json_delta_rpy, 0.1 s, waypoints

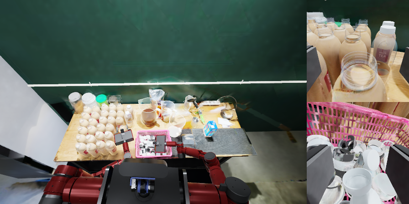R 416 5 94, 12 92 -38, 97 -3 24, 50. L 495 257 225, 92 36 -14, 36 -93 0, 78. Camera -64 -32 1269, 64 2 -77, 5 -100 1

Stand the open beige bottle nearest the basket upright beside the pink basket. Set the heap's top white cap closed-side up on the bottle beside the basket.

{"right": {"position": {"x": 2.9, "y": 6.0, "z": -25.4}, "rotation": {"roll": -0.2, "pitch": 0.4, "yaw": 1.2}, "grip": 0.63}, "left": {"position": {"x": 6.1, "y": 3.4, "z": -40.2}, "rotation": {"roll": 0.6, "pitch": -0.1, "yaw": -0.1}, "grip": 0.99}}
